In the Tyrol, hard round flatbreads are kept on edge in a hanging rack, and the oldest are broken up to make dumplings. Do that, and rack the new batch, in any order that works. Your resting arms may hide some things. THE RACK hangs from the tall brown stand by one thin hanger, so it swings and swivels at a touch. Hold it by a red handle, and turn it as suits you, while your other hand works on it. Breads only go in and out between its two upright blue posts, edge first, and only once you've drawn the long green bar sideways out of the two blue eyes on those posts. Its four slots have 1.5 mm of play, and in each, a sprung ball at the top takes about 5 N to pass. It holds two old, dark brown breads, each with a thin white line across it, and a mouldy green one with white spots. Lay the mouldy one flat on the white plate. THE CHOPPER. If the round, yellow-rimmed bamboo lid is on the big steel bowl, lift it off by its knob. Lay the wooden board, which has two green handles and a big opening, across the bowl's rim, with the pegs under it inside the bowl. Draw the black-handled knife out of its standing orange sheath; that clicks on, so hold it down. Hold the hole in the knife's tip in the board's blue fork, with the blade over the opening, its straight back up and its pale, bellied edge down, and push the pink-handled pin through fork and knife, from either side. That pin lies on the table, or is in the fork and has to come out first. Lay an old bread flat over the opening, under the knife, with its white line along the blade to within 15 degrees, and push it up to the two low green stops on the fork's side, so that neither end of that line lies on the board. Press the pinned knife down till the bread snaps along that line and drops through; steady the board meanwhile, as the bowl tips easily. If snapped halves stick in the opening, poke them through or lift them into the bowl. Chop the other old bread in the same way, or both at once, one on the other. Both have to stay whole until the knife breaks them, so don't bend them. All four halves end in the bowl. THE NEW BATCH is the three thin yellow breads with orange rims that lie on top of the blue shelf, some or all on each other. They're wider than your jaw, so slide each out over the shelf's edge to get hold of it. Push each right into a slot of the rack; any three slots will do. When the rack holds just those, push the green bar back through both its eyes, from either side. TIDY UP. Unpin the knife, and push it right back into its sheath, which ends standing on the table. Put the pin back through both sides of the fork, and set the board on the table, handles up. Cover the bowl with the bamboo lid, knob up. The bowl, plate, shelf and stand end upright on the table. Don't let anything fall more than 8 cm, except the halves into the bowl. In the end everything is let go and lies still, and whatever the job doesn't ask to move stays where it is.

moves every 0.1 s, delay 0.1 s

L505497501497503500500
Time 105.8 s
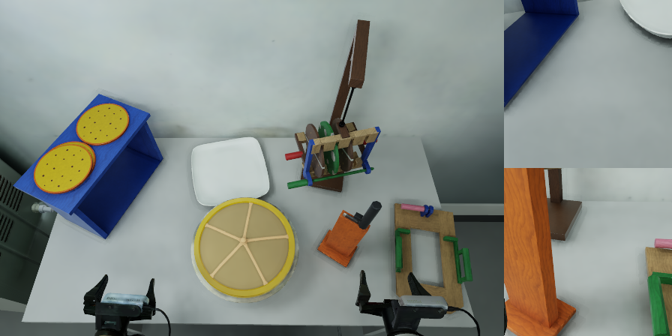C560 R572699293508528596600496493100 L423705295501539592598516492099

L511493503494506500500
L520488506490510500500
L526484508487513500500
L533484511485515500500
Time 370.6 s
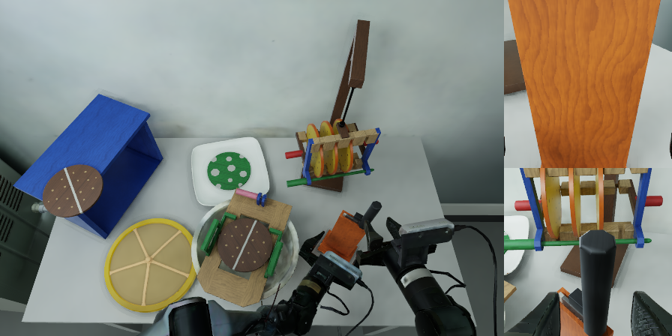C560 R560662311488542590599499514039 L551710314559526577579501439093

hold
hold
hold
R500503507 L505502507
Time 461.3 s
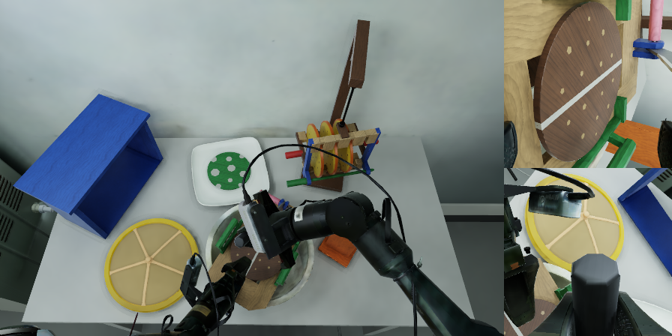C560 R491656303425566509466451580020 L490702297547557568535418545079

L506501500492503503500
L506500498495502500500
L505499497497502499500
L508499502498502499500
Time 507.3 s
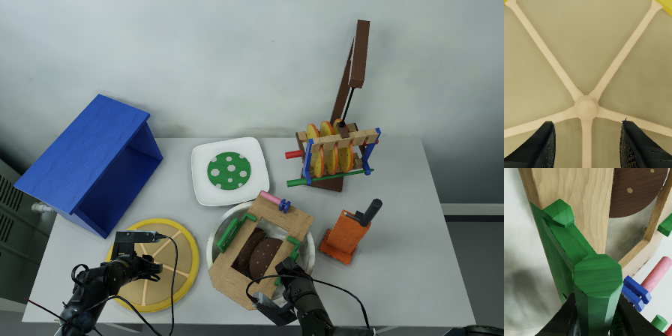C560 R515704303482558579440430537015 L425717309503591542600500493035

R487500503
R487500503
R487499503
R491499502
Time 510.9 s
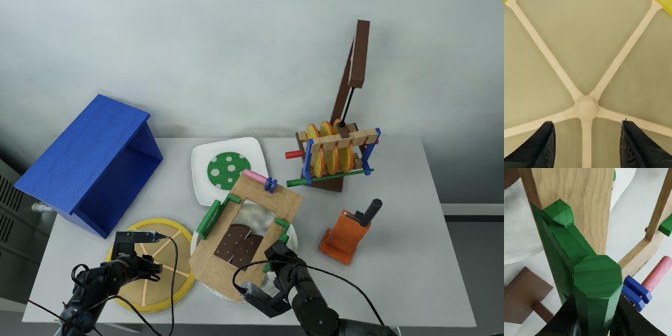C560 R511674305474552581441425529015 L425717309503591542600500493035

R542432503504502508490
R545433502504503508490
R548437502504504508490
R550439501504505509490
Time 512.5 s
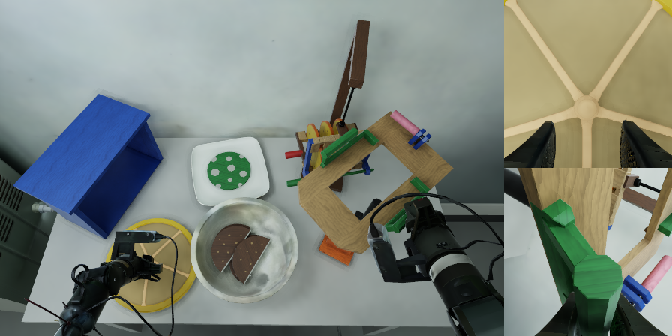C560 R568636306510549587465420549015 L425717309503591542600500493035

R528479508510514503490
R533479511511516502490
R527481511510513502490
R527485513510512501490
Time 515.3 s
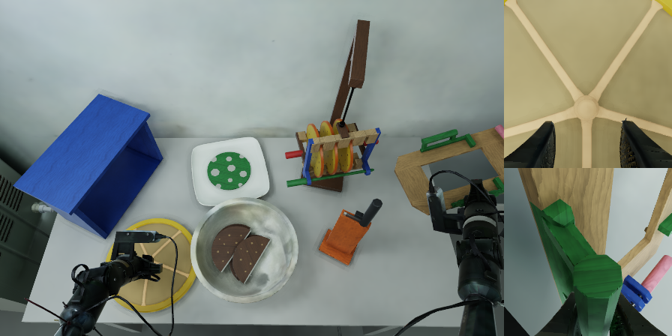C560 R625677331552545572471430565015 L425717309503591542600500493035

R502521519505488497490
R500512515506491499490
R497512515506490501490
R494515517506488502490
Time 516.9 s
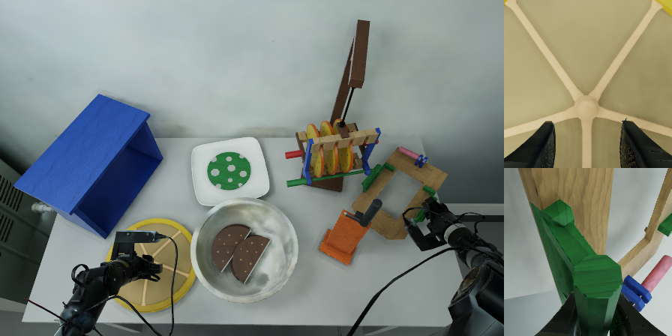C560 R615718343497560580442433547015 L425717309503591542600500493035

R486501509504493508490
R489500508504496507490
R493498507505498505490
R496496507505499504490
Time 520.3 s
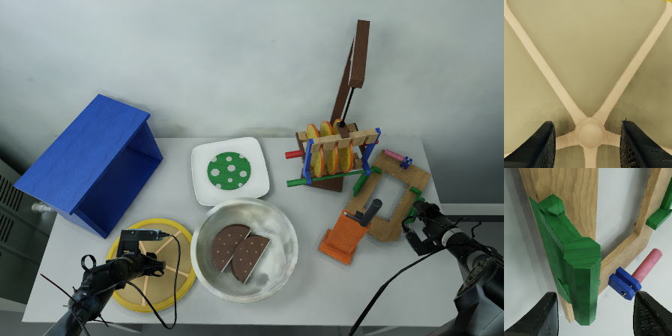C560 R612721342488556582443428541041 L425725312502591542600500493035

R503497490 L500505501
R503497490 L500505501
R503499492 L500504501
R502500494 L500503500
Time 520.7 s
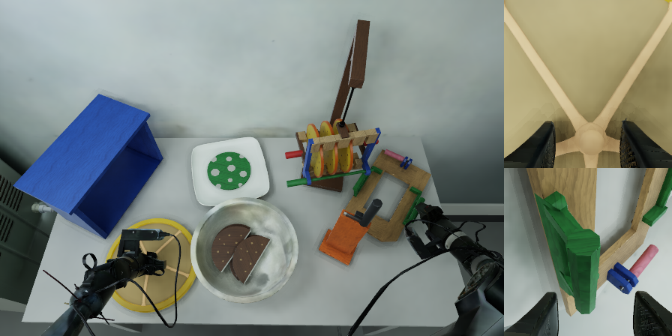C560 R613719339488555582444428540041 L425726313503591542600500493035

R502501496 L500502500
R502502497 L500502499
R502502497 L500502499
R502502497
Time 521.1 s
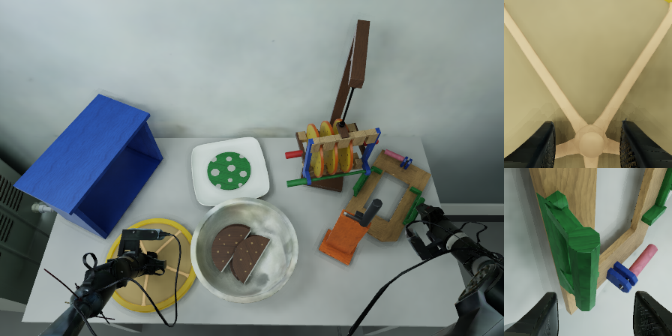C560 R613719339488556582444428540041 L425726313503591542600500493035

R501502498
R501501499
hold
hold
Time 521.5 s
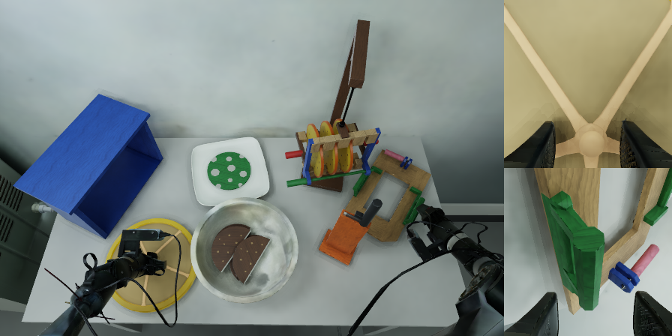C560 R613719339488556582444428541041 L425726313503591542600500493035

hold
hold
L500500500500499500465
L500500500500499500465
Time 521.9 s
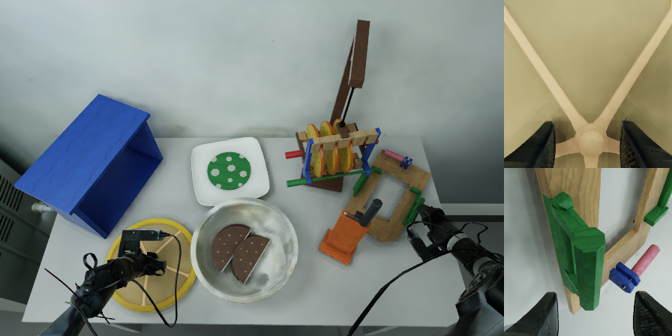C560 R613719339488556582444428541041 L425726313503591542600500493017

L500500500500500500480
L500500500500500500486
L500500500500500501486
L500500500500500500486
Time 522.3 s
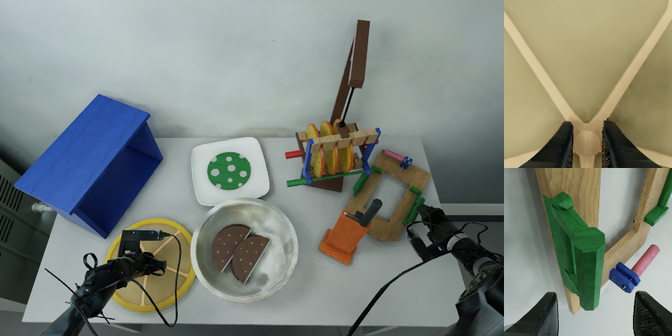C560 R613719339488556582444428541041 L425726313502591542600500494015

L500489500
L500478500
L499469509501503504490
L497463522503505510490
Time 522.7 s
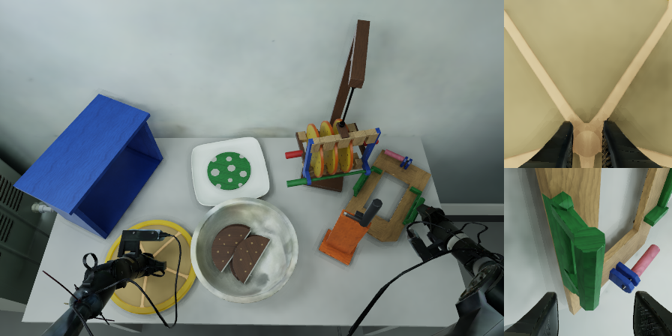C560 R613719339488556582444428541041 L425724312502592539600501493015

L498458540506508515490
L502455550508510517490
L504452554508510516490
L504451553508509514490
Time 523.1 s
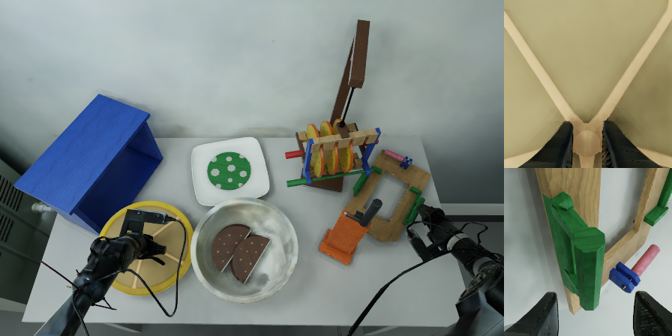C560 R613719339488556582444428541041 L426710328490588546596520482015

L506445547507509509490
L510440540505510505490
L521449524502513501490
L533461509500514498490
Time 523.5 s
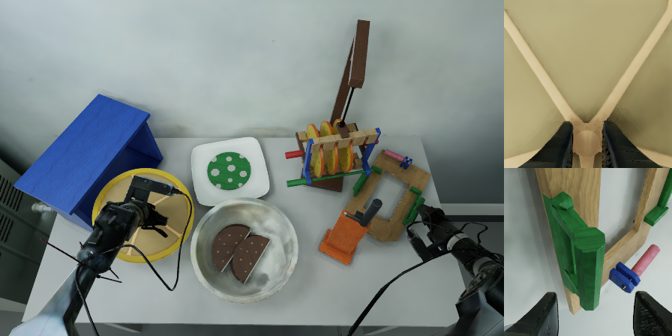C560 R613719339488556582444428541041 L428695339490585551593527474015

L541471500498514496490
L531480499499509497490
L532483496499508497490
L536487492499509496490
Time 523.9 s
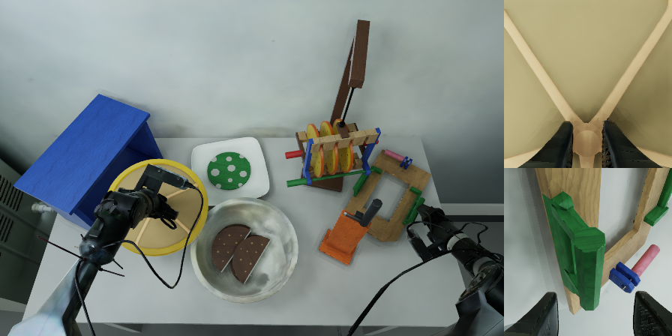C560 R613720339488556582444428541041 L439690338498587548590523462015

L543487490498510495490
L534488492499508496490
L534489491499508496490
L536491489499508495490
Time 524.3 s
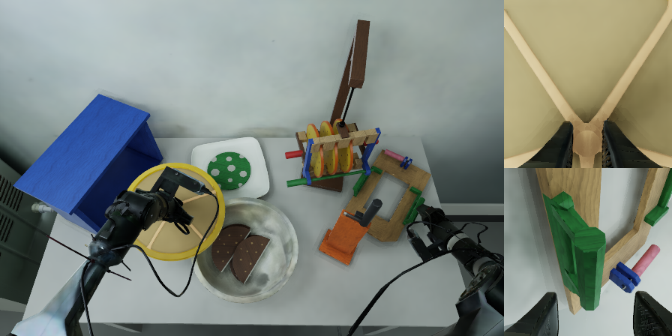C560 R613720338488556582444428541041 L450690334505589545586518453015

L543493487498509495490
L534492490499507495490
L534493489499507495490
L536495487499507495490
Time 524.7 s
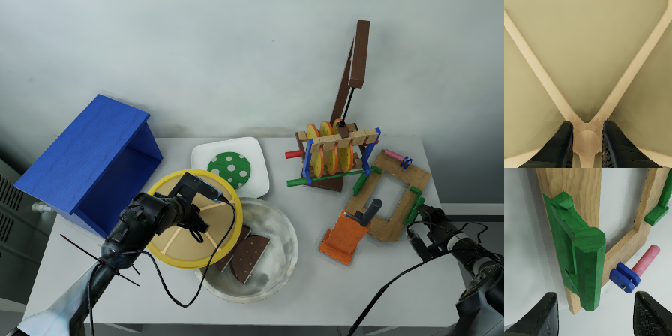C560 R613720338488556582444428541041 L461690330512591540582514444015

L542496485499508494490
L533495489499506495490
L534495489499506495490
L536496488500507494490
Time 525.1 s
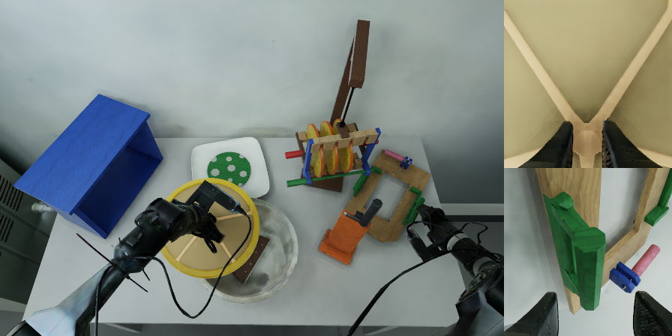C560 R613720338488556582444428541041 L471692325518592536577509437015

L539497487500507494490
L534497489500506494490
L529498492500504495490
L524497494501503495490
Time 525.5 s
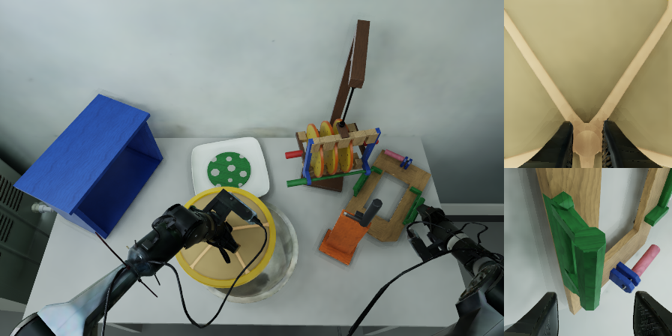C560 R613720338488556582444428541041 L480695320523592531573505432015

L522496496501503495490
L519495497502503495490
L516495497502502495490
L515494498502502496490
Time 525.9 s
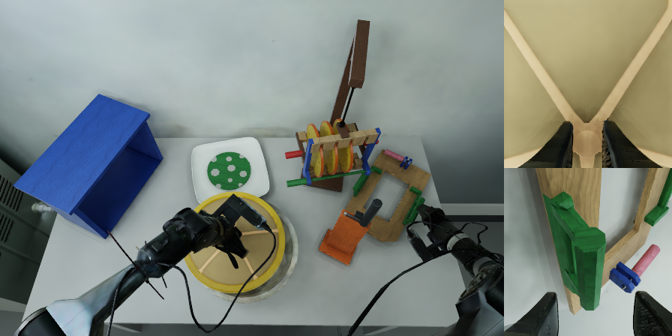C560 R613720338488556582444428541041 L485696318526592530571503429015

L513495497501502496490
L513496497501502497490
L513495498501502496490
L511494499501501496490
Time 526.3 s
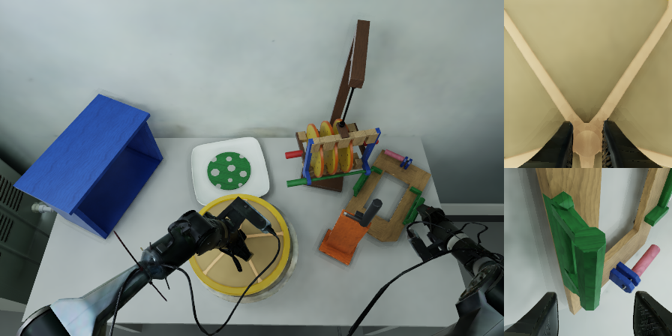C560 R613720338488556582444428541041 L488698316527592528569502428015

L508493500501501497490
L506492500502501497490
L506492501502501497490
L506492501502501497490
L505492501502500497490
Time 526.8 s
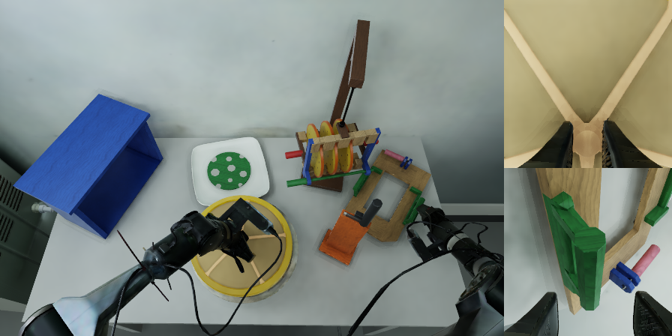C560 R613720338488556582444428541041 L489698316528592528569501428015

L504492501
L503493501
L502493501
L502494501
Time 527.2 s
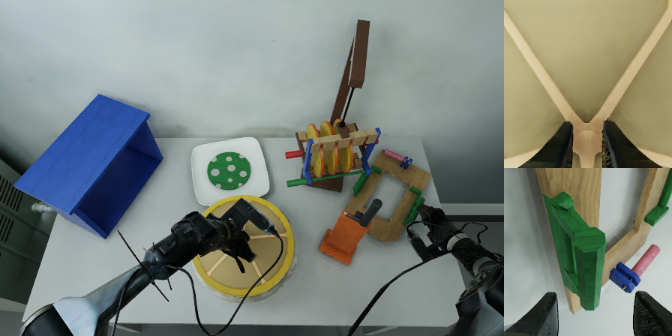C560 R613720338488556582444428541041 L489698316529592528569501428015

L501495501
L501496500
hold
hold
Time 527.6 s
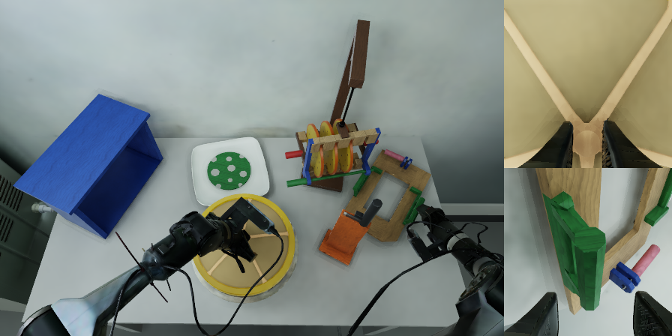C560 R613720338488556582444428541041 L490696316530591529569501428015

hold
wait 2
L499507500
L500511500
L500512499
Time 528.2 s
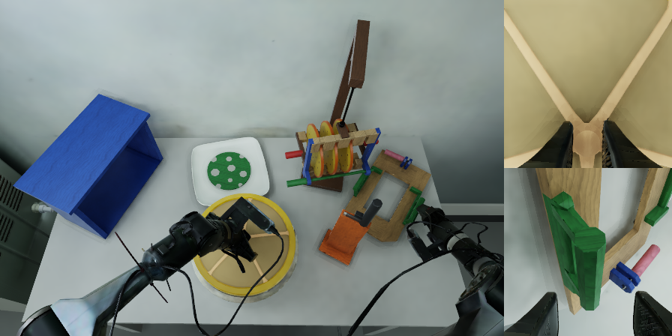C560 R613720338488556582444428541041 L490696316530590530569501428015

L499514498
L498516498
L498516498
L499517498
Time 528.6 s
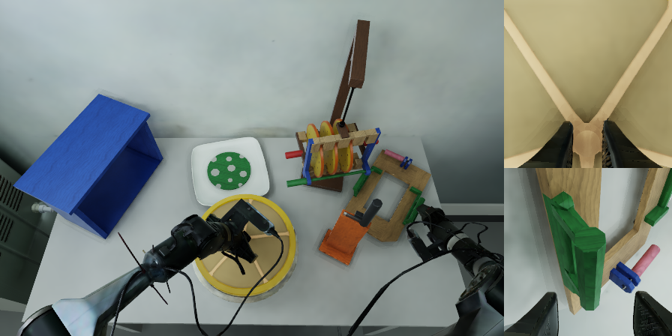C560 R613720338488556582444428541041 L490699316531590531569501428015

L499517499
L499517499
L499515499
L498513498
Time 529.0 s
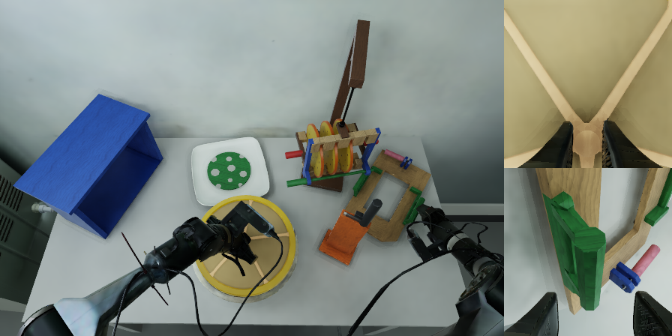C560 R613720338488556582444428541041 L490701316531590531569501428015

L498511498
L498511498
L498510498
L498510498
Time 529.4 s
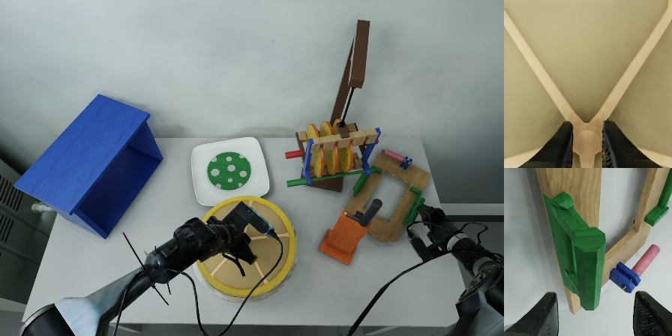C560 R613720338488556582444428541041 L490701316531590531570501428015

L498509498
L499505499
L500502500
hold
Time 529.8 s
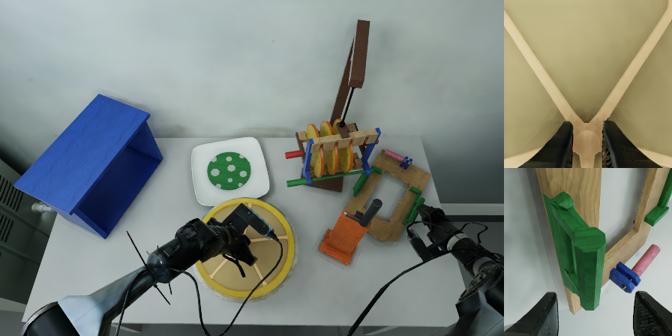C560 R613720338488556582444428541041 L490703316530591530570500428015

hold
L500501500500500500522
L500501500500500500522
L500501500500500500516
L499501499
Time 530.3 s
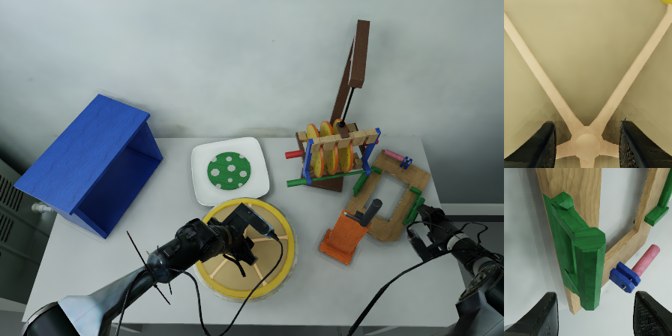C560 R613720338488556582444428541041 L490703316531590530570500428035

L499502499
L499502499
L499502499
L496493496
L493484493
L490476490
L489468490
L492474493
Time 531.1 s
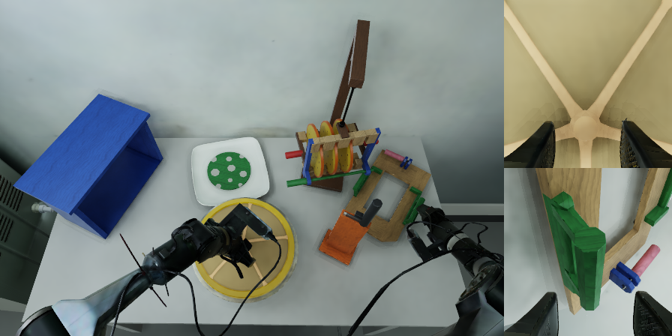C560 R613720338488556582444428541041 L488699314530591529569500428035

L495484496
L497491499
L497493500
L498493500
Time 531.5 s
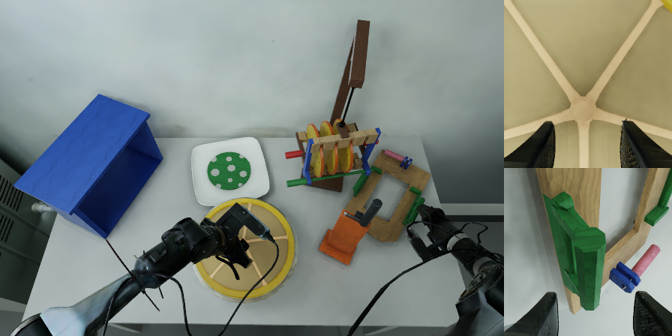C560 R613720338488556582444428541041 L487696313530591529569500428035

L498493501
L498494501
L499497501
hold
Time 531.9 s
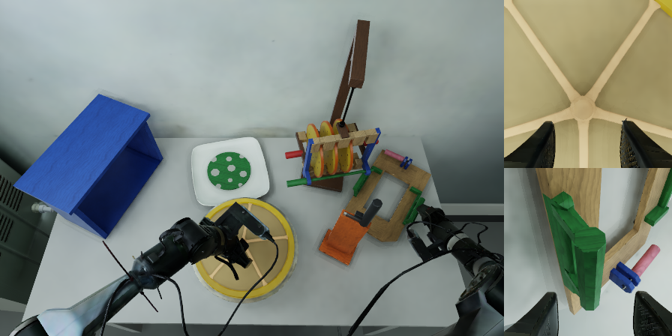C560 R613720338488556582444428541041 L487695313531591529569500428035

hold
hold
hold
hold
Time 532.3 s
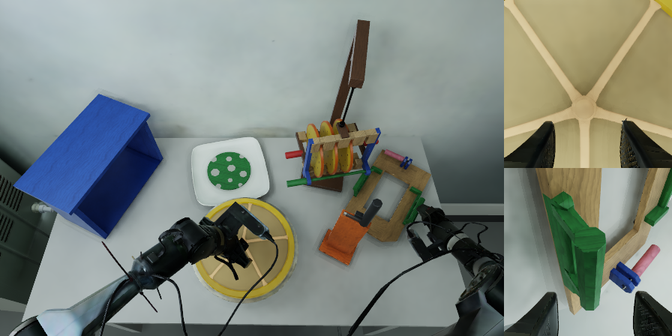C560 R613720338488556582444428541041 L487695313530591529569500428035

hold
hold
hold
hold
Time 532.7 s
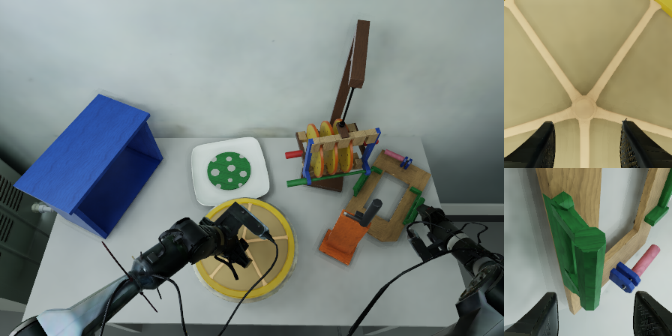C560 R613720338488556582444428541041 L487695313530591529569500428035

hold
hold
hold
hold
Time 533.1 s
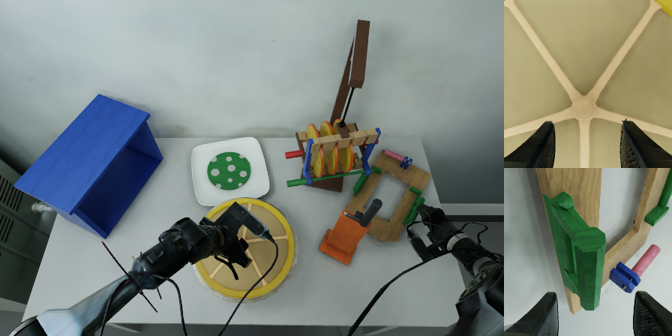C560 R613720338488556582444428541041 L487695313530591529569500428035

done
